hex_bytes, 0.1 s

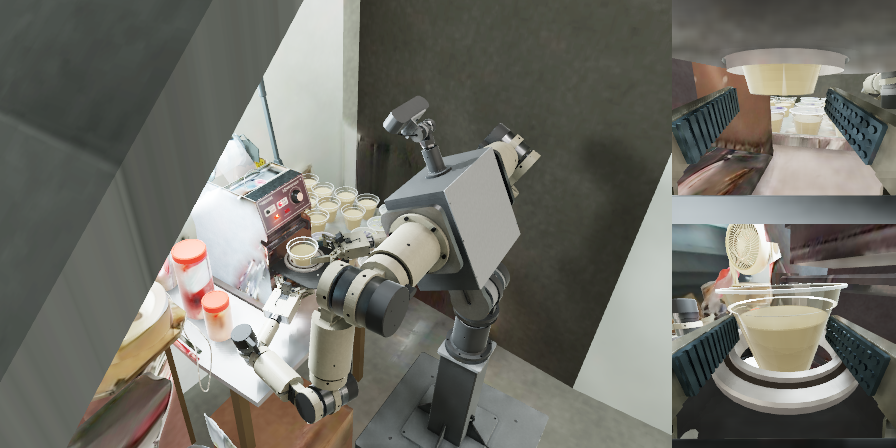R -81 925 1195, -97 3 -25, -25 0 97, 68. L -104 981 1183, 37 -21 91, 93 1 -37, 68. Camera 1117, 0 56 83, 100 0 0

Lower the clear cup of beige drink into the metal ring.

80080080080080080039181080480181180180E3C2
